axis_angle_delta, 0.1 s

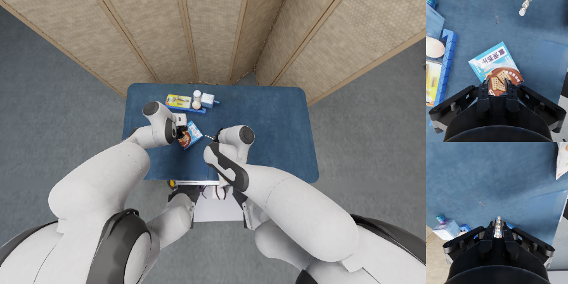R 417 28 142, 15 34 -93, -92 39 0, 11. L 470 237 119, -2 -14 -99, -99 -12 4, 36. Camera 262 45 889, 18 -1 -98, 0 -100 1

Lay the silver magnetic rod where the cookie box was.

right position: 0.0 0.0 0.0; gripper: 0.0
left position: -0.5 -5.4 1.6; rotation: -0.60 0.01 -0.80 16.5; gripper: 3.6
